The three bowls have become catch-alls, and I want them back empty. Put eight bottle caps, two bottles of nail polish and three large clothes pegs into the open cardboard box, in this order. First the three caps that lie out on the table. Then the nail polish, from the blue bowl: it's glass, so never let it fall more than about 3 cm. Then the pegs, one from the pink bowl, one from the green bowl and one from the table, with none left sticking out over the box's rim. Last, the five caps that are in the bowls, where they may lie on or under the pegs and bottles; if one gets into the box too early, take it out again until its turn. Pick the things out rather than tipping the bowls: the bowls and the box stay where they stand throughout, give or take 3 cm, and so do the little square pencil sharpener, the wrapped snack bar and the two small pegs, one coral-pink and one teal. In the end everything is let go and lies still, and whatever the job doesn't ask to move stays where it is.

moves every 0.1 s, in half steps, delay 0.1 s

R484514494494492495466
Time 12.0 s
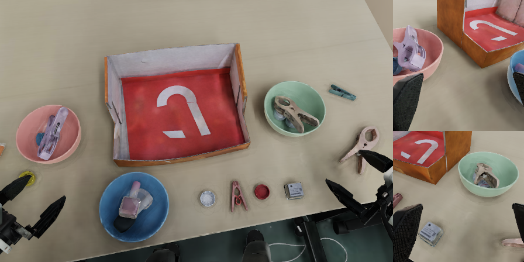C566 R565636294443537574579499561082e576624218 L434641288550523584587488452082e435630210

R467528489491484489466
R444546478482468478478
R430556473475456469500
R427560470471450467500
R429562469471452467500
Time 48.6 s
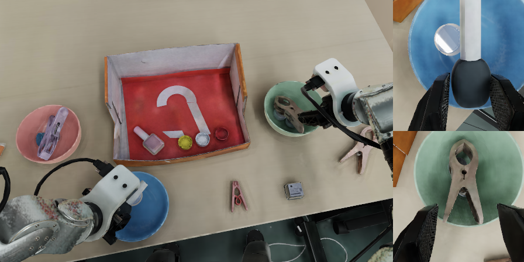C566 R558645325472589537586506551053e572598267 L467649278522593528576502435034e429581242

Le494516499
Le494516499
Le494516499
Le494518499
Le492518499
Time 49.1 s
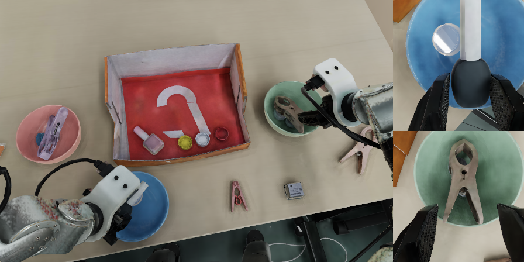C566 R558645325472589537586506551053e572598267 L467649278523593528576501435034e429581242

L502494504502500498490
L501490506
L503482510507500495490
L503478514509500495490
L515480548517506492490
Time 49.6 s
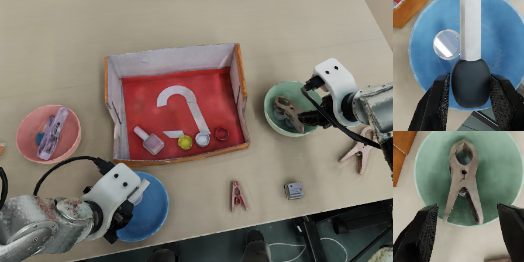C566 R558645325472589537586506551053e572598267 L468647279525592530575501434034e429580243

L527482585523514488490
L537486628527524489490
L539488649527528491490
L542488659524534496490
L540484663522536498490e563532589
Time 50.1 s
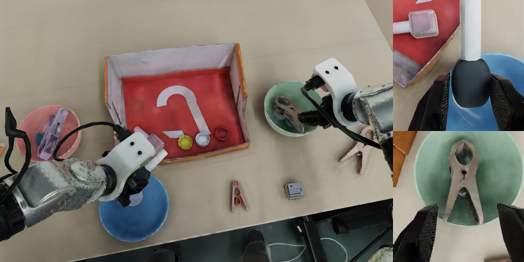C566 R558645325472589537586506551053e572598267 L476647297537587533564502423034e436581254

L535496652517534506490e578544584
L530506644513530509490
L521526609506522517490
L508540581504514521490
L491544551502506518490
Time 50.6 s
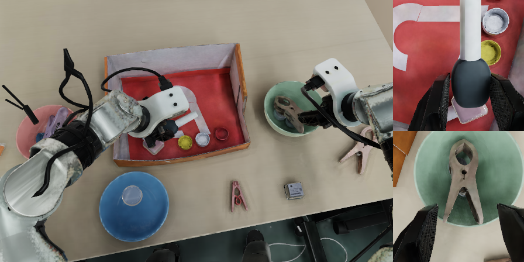C566 R558645325472589537586506551053e572598267 L488654321541588524540506408034e454592272

L486540539505502515490
L483524530505498509490
L486514523506496505490
L482500520508496505490
L482494516506496505490
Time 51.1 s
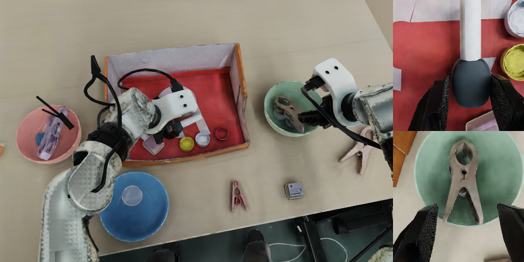C566 R558645325472589537586506551053e572598267 L489663325537591521536507407034e464602274

L487490513506498505514
L485490513506498505512
L485490511506498505510
L487490513506498505500
L489492509
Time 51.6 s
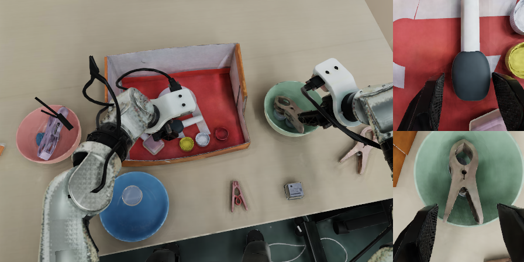C566 R558645325472589537586506551053e572598267 L488663326536590523537508407044e464602274

L493494507
L496496504
L498498504
hold
hold
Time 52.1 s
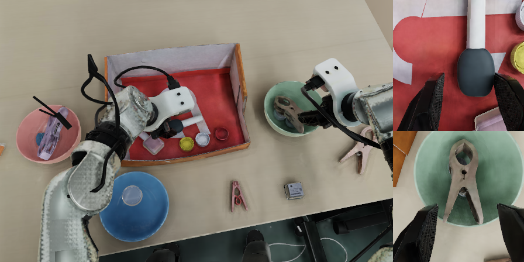C566 R558645325472589537586506551053e572598267 L487662327535591524537510408044e464602274

hold
hold
L496478496
L491456491
L484422482497488494513
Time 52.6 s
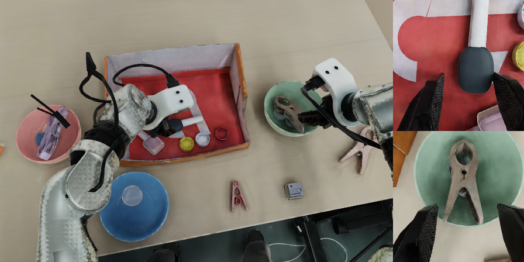C566 R558645325472589537586506551053e572598267 L486660328534591525537512408044e463599274

L485402474493478487513
L474394461492466481508
L469400449490460479500
L447428432490456477500
L438454421488454477500
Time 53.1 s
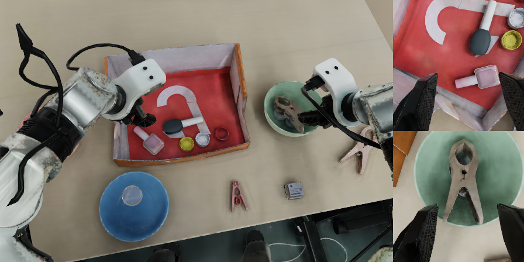C566 R558645325472589537586506551053e572598267 L476637323534588534559508420056e449583267

L428484414491454475500
L432496415491454475500e414520413
L423502428492454475500e428530414
L421498444494456477500
L411492471496456478500
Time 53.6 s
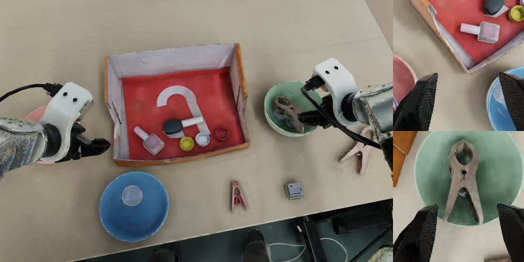C566 R558645325472589537586506551053e572598267 L454633307532584543587492451056e431582248

L401498488494454477500
L391502509494454477500
L381506520494452479500
L389514527495458485500
L403522526497466488500
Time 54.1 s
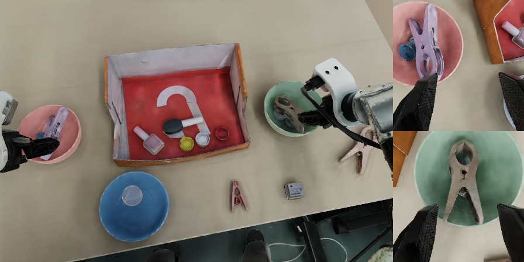C566 R558645325472589537586506551053e572598267 L431633307528581551596477484056e428585243

L434536517501474490500e503534528
L461544508501480492500e497538514
L489530507505488492500
L501512514506494497500
L505504509
